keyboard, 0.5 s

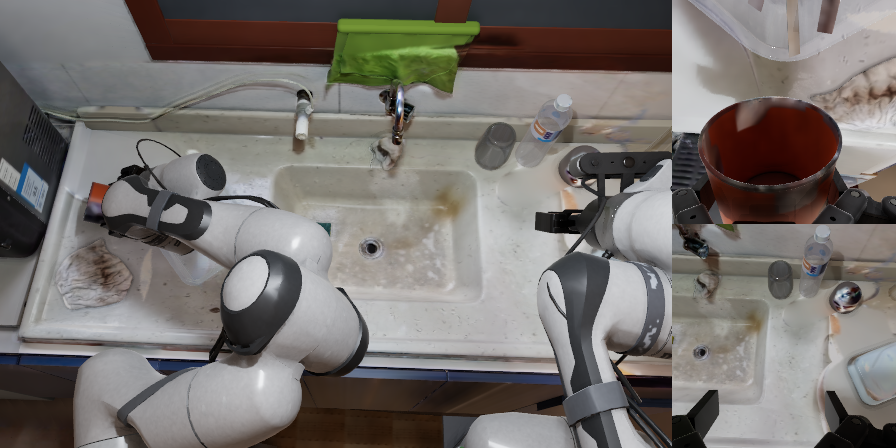R 360 782 347, 2 89 45, 100 -2 -1, 88. L -501 1052 502, -78 62 10, -6 9 -99, 86. Camera 1171, -1 92 40, 100 1 0

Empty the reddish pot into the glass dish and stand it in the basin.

L> f1 x41
